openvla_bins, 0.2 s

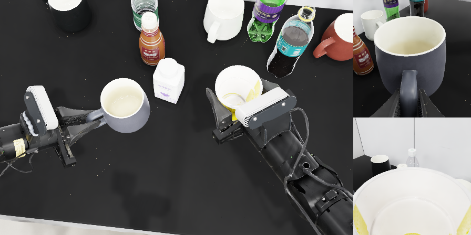R 89 -53 682, -49 -73 48, 87 -47 18, 64. L -160 3 768, 81 -26 53, 45 85 -27, 15. Camera 887, 0 -34 -94

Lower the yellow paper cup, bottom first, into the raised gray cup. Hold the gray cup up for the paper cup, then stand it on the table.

106 132 126 129 123 116 161 150 134 124 129 131 138 1
